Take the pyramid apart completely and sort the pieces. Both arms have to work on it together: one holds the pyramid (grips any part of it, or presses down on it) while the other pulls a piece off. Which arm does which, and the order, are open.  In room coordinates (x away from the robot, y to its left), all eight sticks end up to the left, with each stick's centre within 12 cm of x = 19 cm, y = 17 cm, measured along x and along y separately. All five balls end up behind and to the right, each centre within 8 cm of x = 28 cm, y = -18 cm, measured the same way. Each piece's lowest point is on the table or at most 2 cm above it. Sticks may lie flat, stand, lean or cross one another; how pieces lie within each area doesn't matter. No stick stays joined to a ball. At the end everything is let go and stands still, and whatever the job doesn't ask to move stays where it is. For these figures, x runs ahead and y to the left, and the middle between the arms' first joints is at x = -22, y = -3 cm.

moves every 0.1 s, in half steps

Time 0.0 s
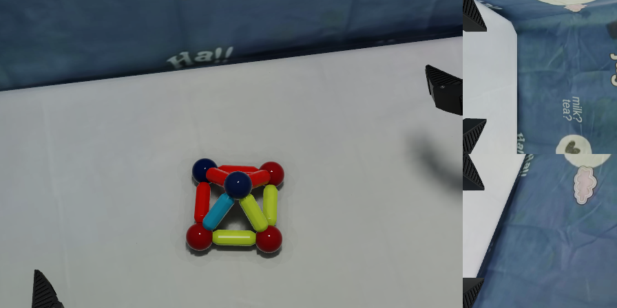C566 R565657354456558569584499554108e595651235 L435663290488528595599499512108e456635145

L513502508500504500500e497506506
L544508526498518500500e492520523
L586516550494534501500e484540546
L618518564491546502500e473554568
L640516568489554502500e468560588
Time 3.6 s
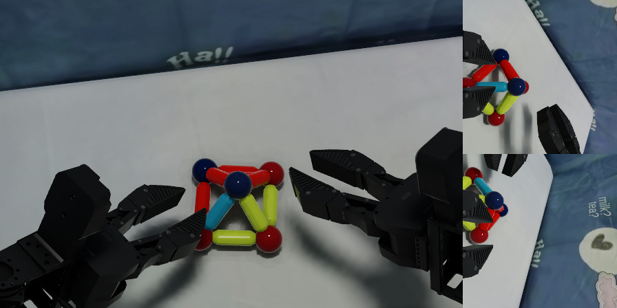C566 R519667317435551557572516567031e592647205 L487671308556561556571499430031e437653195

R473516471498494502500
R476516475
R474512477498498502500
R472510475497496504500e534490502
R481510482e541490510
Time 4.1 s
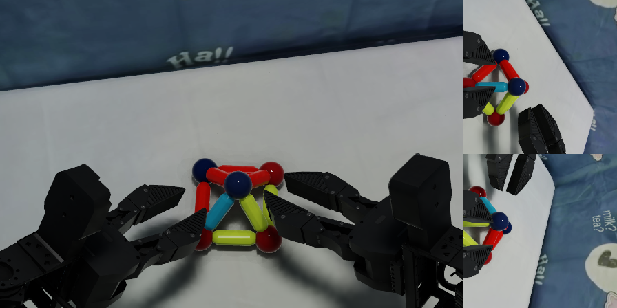C566 R513670312433550554570519569031e596646204 L487671308556561556571499430031e437653195

R488510486500496500500
R486508485
R488508486
R488508488498498502500e526494511
R488506490e532494516
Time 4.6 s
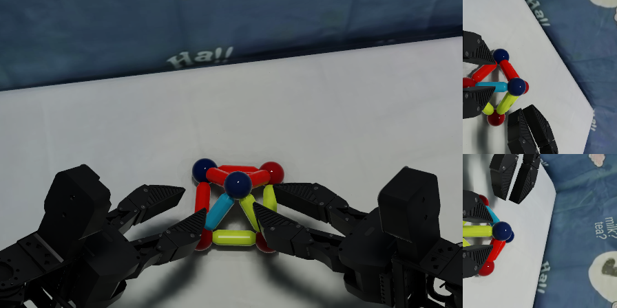C566 R510671309431550553569521570031e600644204 L487671308556561556571499430031e437653195

R493508493
R495502495
hold
hold
hold
R499514494 L527516497
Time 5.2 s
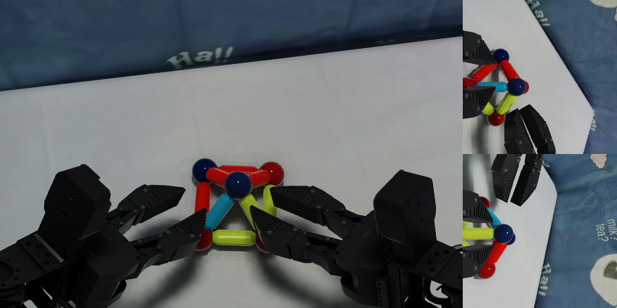C566 R509671308431550553568520570031e602644206 L488672308555561556572499430031e437653195

R498528489 L552530495
R500526488 L544524492
R492520501e513500517 L524518502
R481518513e509508530 L516520513
R481516513 L516518513
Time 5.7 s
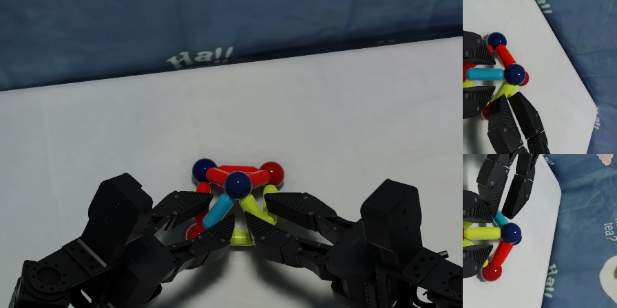C566 R507677308431550553568520570031e604644207 L496677308556562556572499430031e441655195

R484510507 L510512510
R493504505500500500495 L503504507500500500495
R497502504500500500495 L501500504500500500495e491498506
L500496502
hold
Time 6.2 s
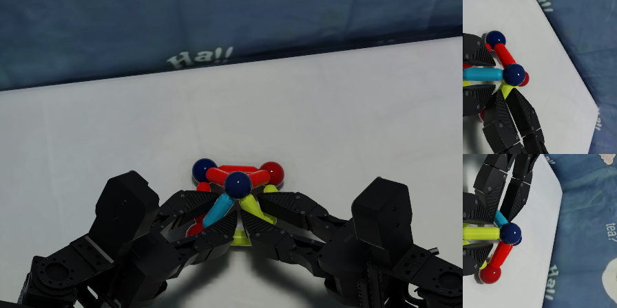C566 R506678309431550552568520570027e603645209 L497679309556562556572498430026e441654196

hold
hold
hold
R498498500500500500473 L500498502500500500474
R498498500500500500473 L500500500500500500474
R500498500502500500482 L502500500500500500483
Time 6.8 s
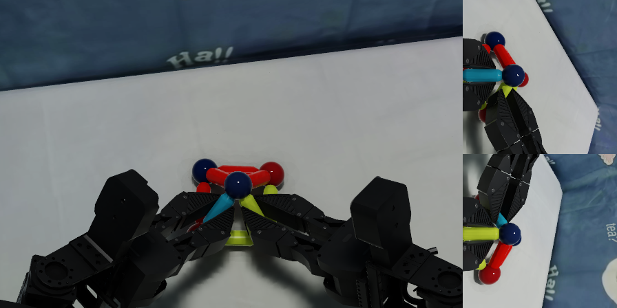C566 R505678309431550552568520570018e603645209 L496679310556562556572499430017e441654196

R500500500502500500483 L502500500500500500483
R500500500500500500483 L502500500500500500483
hold
R500498498
R501498496512500510490e533480488
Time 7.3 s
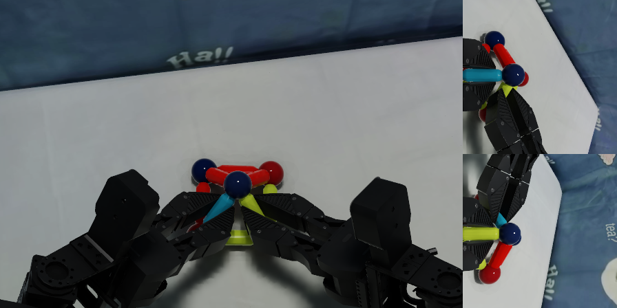C566 R505677310430547554568519571018e604644208 L496679310555562556572499430017e441654196

R503496496527500521490e542468469
R506514487529498521490
R505522483525498519490
R502514488527500521490
R499510492527500521490
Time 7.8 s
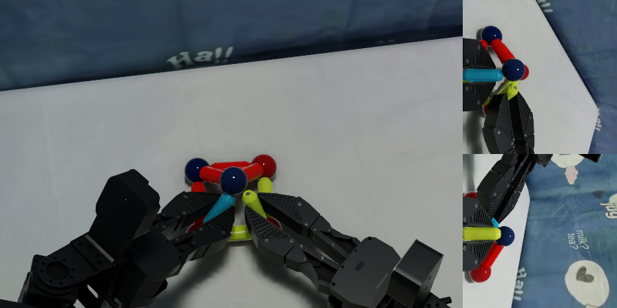C566 R506676309423515563564513576018e607640203 L497679310555562556572499430018e441654196

R501500494518500513490 Le487496502
R503486496511500508490e510502514 Le486496501
R502476498502500502490e526492513 L494500501
R500480498495498495490 L496500501
R498474498494500497490 L496500501
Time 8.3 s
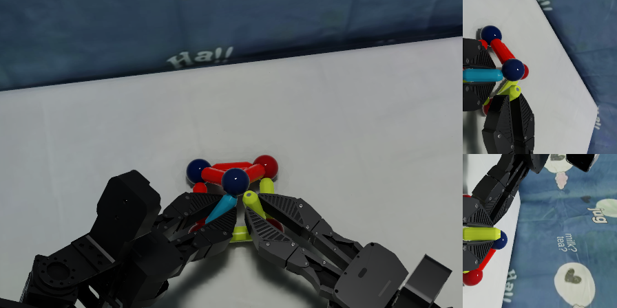C566 R506672308423510563564512576018e608640204 L497679309556562555571498430018e439654196

R502478500496500497490 L496500501
R502482500496500497490 L496500501
R504482501497500495490 L496500501
R502482500
R502486500498500498490
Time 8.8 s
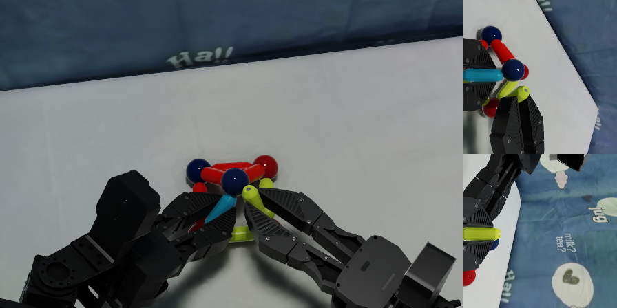C566 R506669308423514562564513576018e611639204 L497679309556562556571498430018e439654196

R502494500
R502496500
R504498501
R504498501
hold
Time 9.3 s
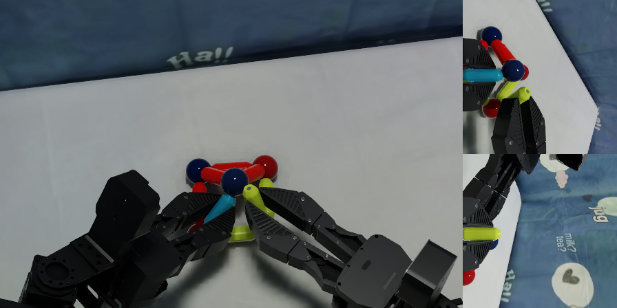C566 R506668308423515562564513576018e612639206 L497679309556562556572499430018e439654196

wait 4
R492482521498490489490
R487464540496478479490
R481440562502474478490 L500500502500496500490
R478446565502474476490 L498500502500492500490
R484464544503484486490
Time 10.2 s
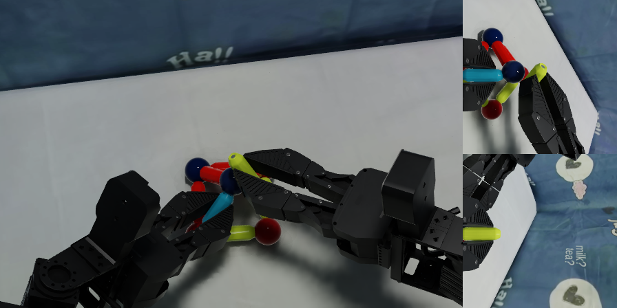C566 R502662318418532547551506586018e616641224 L496679310554562558574499433018e440654196

R477468547504486489490 L500500500498496498490
R463486546497478481490 L500500502500494498490
R471478546503484486490
R462486542503486486490 L502500498500494500490
R445510533496480479490 L500500500500492500490
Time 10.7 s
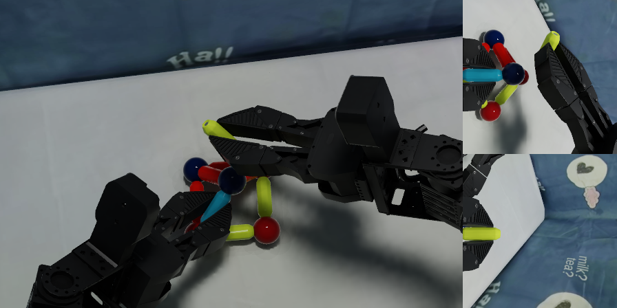C566 R496660326417543535540502592018e612642244 L495679310551562560577499436018e442655194

R453496534501484486490 Le498500498
R449500525502484488490 L504500499e489498502
R438522515497480483490
R440516516499482484490
R441516512499484486490
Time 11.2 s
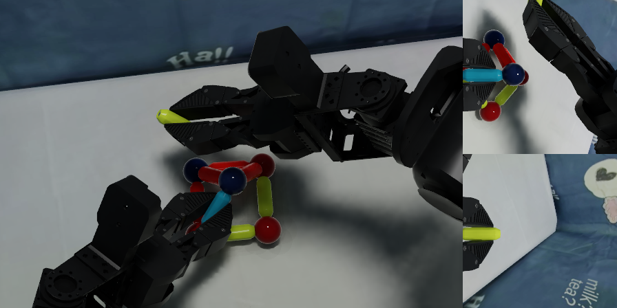C566 R481664331420557520523499597018e599638267 L496679310550561561578499438018e442655194

R436528503497482483490e435486557
R435530500499482484490
R436532496499484486490
R440540493499484486490
R441544491499484486490
